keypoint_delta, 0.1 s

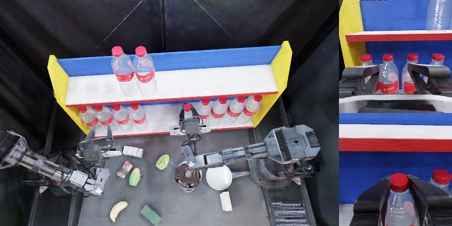R 59 760 364, -5 2 100, 100 -4 5, 19. L -263 752 276, -7 1 100, 100 2 7, 45. Camera 1038, -1 91 41, 100 1 0

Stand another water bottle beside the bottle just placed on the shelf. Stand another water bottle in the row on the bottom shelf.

R508490513518491502480494500 L500500500505500500496500500
